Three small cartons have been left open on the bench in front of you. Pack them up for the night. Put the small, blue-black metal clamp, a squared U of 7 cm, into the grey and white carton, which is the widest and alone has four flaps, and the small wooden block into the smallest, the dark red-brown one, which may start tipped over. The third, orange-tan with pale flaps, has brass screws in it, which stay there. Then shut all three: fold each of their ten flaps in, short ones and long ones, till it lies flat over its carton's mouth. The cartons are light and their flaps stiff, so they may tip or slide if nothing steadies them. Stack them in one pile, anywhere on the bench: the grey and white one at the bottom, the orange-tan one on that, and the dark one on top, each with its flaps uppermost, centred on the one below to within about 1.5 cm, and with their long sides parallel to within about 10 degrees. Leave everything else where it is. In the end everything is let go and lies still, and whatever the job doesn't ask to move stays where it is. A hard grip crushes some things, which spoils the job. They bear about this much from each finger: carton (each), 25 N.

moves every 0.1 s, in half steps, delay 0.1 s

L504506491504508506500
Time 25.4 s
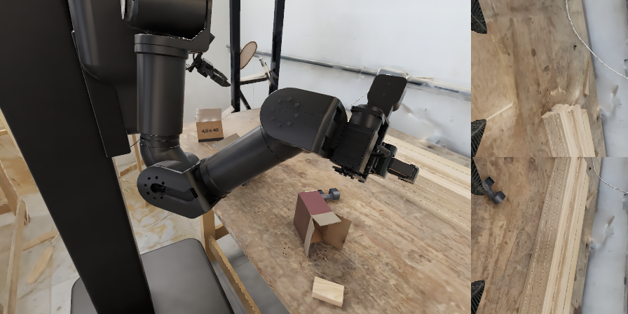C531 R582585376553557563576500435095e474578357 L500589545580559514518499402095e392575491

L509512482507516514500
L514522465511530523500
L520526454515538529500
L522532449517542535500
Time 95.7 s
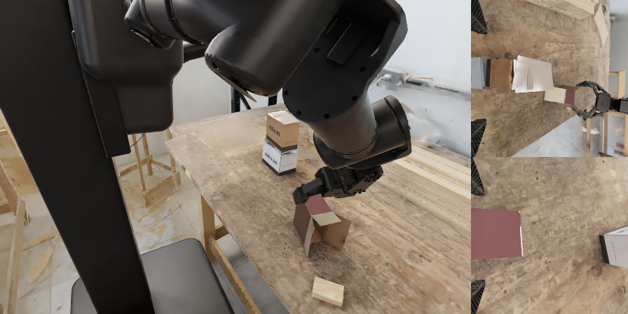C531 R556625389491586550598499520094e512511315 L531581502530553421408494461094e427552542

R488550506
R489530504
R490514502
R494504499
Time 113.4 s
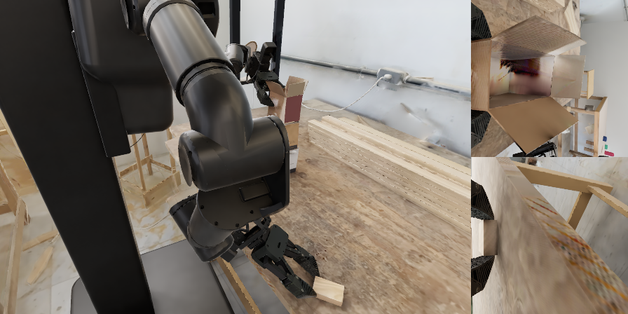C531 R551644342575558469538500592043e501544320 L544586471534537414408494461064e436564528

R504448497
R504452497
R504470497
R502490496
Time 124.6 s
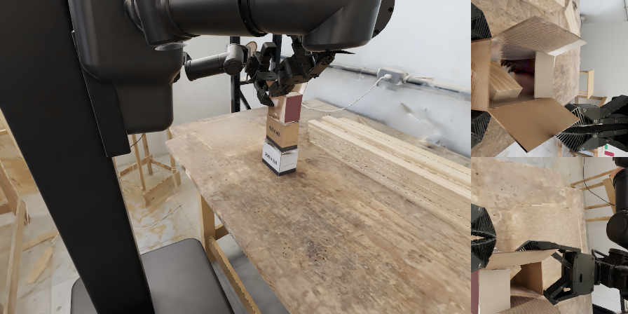C531 R533568458471569566592501540000e534503335 L544586471534537414408494461064e436564528

R559456530e519496529
R562484532e523506535
R555508533
R540530523
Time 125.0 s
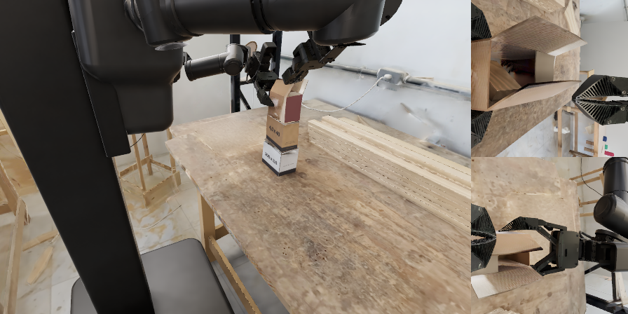C531 R545563464472569567592499540000e537502341 L544586471534537414408494461064e436564528

R530538516
R516536508
R510528502
R504516500
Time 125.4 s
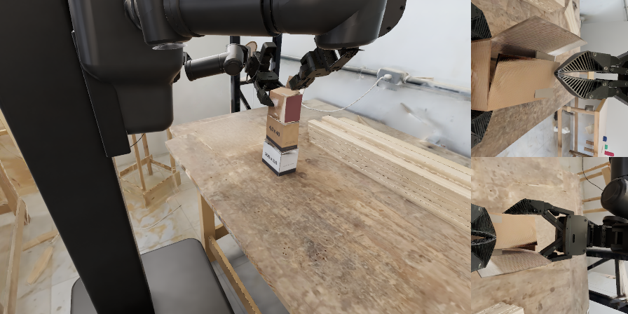C531 R549569467472569567592499540000e540504345 L544586471534537414408494461064e436564528

R503508499
hold
hold
hold
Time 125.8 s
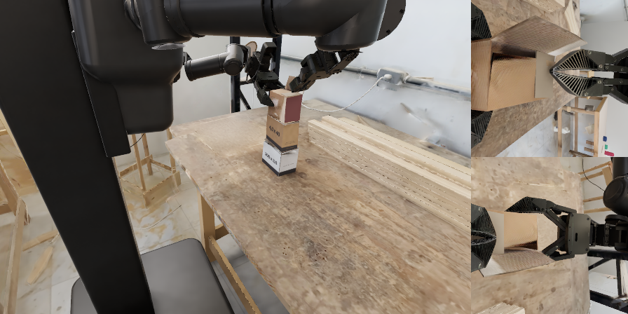C531 R549570467472569567592499540000e540504345 L544586471534537414408494461064e436564528

R505488494
R511476490
R531474472
R543478456
R554492466
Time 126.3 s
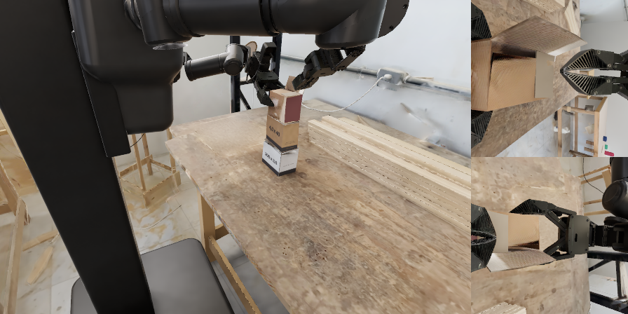C531 R553567462471569566591500541000e539504344 L544586471534537414408494461064e436564528

R555504482
R557516505
R559526519
R536520530
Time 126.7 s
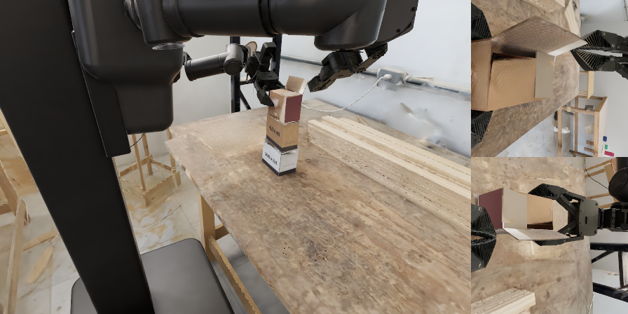C531 R565569461472569567592499540000e540505345 L544586471534537414408494461064e436564528

R515514534
R492502540
R480496546
R475476530
